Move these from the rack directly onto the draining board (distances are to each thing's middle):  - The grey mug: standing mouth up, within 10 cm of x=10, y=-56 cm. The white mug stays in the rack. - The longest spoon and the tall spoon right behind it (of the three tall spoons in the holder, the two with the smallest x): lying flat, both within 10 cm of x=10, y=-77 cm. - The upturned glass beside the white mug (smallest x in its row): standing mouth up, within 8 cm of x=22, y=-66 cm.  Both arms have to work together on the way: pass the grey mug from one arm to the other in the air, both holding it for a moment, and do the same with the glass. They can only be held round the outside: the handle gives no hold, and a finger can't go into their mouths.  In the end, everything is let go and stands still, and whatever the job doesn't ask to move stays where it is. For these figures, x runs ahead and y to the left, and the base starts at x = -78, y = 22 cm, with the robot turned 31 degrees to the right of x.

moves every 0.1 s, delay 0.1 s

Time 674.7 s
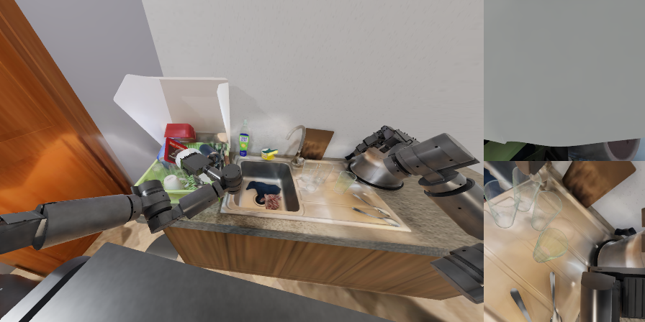C536 R640578374477582552403485482117e639583276 L443619389497596526402492520066e439595310 E512536

L498494500
L498494499
L499497499
hold
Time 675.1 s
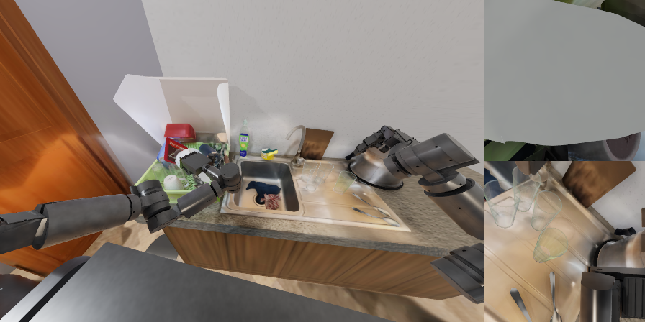C536 R640578374477582552403485482117e639583276 L443618388498597526402493520066e438595310 E512536

hold
hold
L499497499499499502490
L498494497498497503490
L498491495497496502490
